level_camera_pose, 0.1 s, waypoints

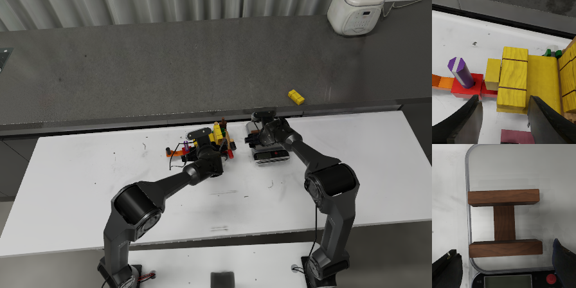R 168 864 553, -4 92 38, 99 -2 14, 78. L -67 827 502, -21 70 68, 96 1 29, 39. Camera 933, -1 85 53, 100 2 0
R542716388496592538599498514078 L483707375479570568596501529039

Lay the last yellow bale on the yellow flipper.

R542710386495592539599499513078 L483701373480570569596501527039
